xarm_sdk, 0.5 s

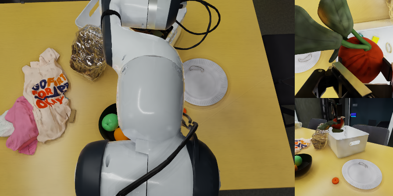R 554 -89 272, 13 3 -99, 67 73 12, 64. Camera -2 -5 1014, 40 -5 -92, -14 -99 0
arm.set_servo_cartesian([553.6, -89.1, 272.5, 173.4, 4.2, 136.7])
arm.set_gripper_position(620)

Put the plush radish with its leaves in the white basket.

arm.set_servo_cartesian([727.1, -27.1, 265.7, 174.4, 6.4, 176.1])
arm.set_gripper_position(234)
